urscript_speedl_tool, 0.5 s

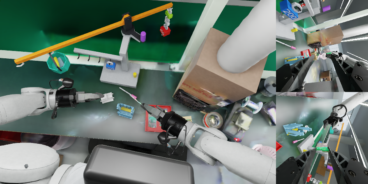R 27 681 137, -77 31 55, -31 -95 9, 38. L -149 703 188, 99 10 9, 11 -97 -23, 56. Camera 907, 0 96 28, 100 0 0

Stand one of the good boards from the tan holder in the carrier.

speedl(in_tool([0.006, 0.019, 0.094, -0.42, -0.04, 0.17]), a=5) # right
rq_move(255) # right
speedl(in_tool([0.012, 0.008, 0.053, -0.27, -0.03, -0.53]), a=5) # left
rq_move(82) # left
